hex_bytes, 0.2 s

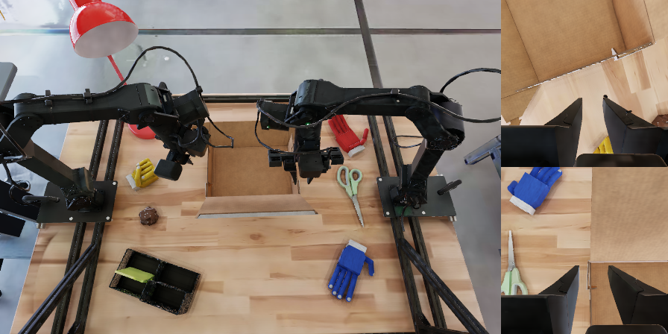R 141 679 264, 4 89 -46, -100 2 -3, 29. L -154 698 334, 22 97 -5, -31 2 -95, 18. Camera 834, 1 92 40, 100 -1 0

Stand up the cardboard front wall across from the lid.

800800800800800800A0C7AF7B37EF8A0813676C9F
